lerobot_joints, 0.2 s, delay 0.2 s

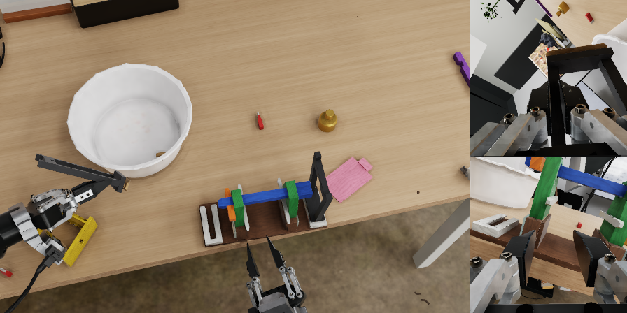R joints -46 60 -46 105 10 -2 69, 477 -38 37, 100 7 6, 5 -96 28, 37. L joints -44 -39 117 -69 49 -9 -68, 592 188 181, 32 -94 -12, 62 30 -72, 11. Camera 181 80 1010, 44 -11 -89, -24 -97 0
{"right_j1.pos": -46.1, "right_j2.pos": 59.7, "right_j3.pos": -45.8, "right_j4.pos": 105.1, "right_j5.pos": 10.5, "right_j6.pos": -2.0, "right_j7.pos": 68.6, "right_grip.pos": 36, "left_j1.pos": -43.7, "left_j2.pos": -38.6, "left_j3.pos": 116.6, "left_j4.pos": -69.1, "left_j5.pos": 48.5, "left_j6.pos": -9.3, "left_j7.pos": -67.7, "left_grip.pos": 10}

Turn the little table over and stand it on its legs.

{"right_j1.pos": -50.4, "right_j2.pos": 71.6, "right_j3.pos": -37.6, "right_j4.pos": 107.5, "right_j5.pos": 22.0, "right_j6.pos": -6.7, "right_j7.pos": 72.1, "right_grip.pos": 38, "left_j1.pos": -47.7, "left_j2.pos": -45.1, "left_j3.pos": 115.5, "left_j4.pos": -70.4, "left_j5.pos": 68.6, "left_j6.pos": 3.7, "left_j7.pos": -65.0, "left_grip.pos": 0}
